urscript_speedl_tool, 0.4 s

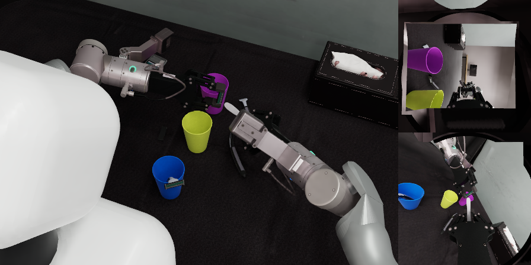R 88 794 628, -48 31 82, 59 -58 56, 12. L 34 778 676, 98 15 -17, 16 -99 5, 38. Camera 938, 0 80 60, 100 0 0

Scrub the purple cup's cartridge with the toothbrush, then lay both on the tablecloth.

speedl(in_tool([0.020, 0.004, 0.019, -0.02, 0.38, -0.62]), a=5) # right
rq_move(255) # right
speedl(in_tool([0.000, 0.000, 0.000, 0.00, 0.00, 0.00]), a=5) # left
rq_move(255) # left
